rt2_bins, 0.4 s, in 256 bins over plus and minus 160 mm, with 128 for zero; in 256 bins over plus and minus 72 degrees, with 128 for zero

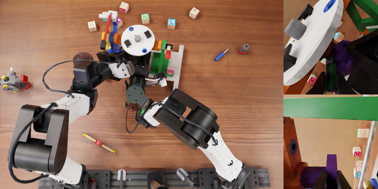R 420 35 117, 98 -18 3, 3 1 -100, 12. L 418 88 145, 68 -70 -24, -60 -33 -73, 11. Camera 37 35 886, 30 0 -95, -1 -100 -1

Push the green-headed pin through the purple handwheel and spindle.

0 128 127 128 128 128 128 255 130 122 128 128 128 128 255
